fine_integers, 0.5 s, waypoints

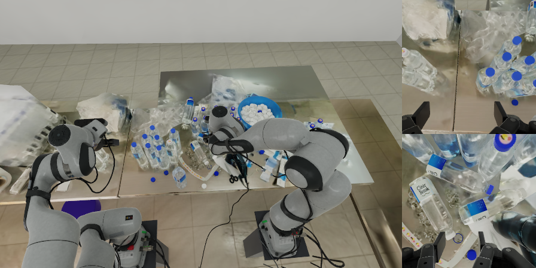R 437 -94 185, 14 0 -99, -7 -100 -1, 50. L 349 439 393, 45 0 -89, 0 -100 0, 90. Camera -200 24 1236, 56 -3 -83, -8 -100 -1
43689,-9420,18491,-31246,1082,-2135,4959,34855,43874,39312,-30530,63,-7309,8960

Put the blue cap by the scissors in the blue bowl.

32025,-9990,6122,-31304,1276,-2785,4907,34856,43874,39315,-30529,65,-7310,8960
